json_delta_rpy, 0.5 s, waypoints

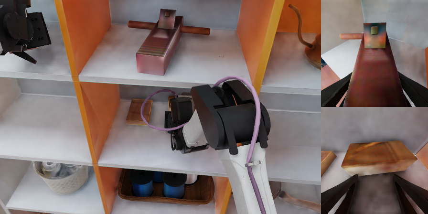R 570 -70 15, 90 -2 -43, -1 -100 2, 73. L 420 321 363, 77 49 -41, 53 -85 0, 62. Camera -132 -48 617, 78 7 -62, 8 -100 0

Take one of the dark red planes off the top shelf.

{"right": {"position": {"x": 6.3, "y": -0.3, "z": 9.6}, "rotation": {"roll": 0.8, "pitch": -1.8, "yaw": 0.0}, "grip": 0.80}, "left": {"position": {"x": 0.2, "y": -0.1, "z": -2.8}, "rotation": {"roll": -0.3, "pitch": 0.5, "yaw": -0.2}, "grip": 0.24}}
